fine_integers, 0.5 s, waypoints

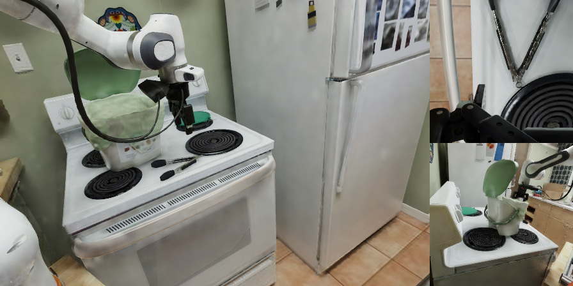R 542 63 140, 4 8 -100, 43 90 8, 88. Camera 8 -480 434, 71 56 -43, 56 -82 -13
54158,6277,14025,6939,30431,1278,8806

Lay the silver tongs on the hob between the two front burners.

done
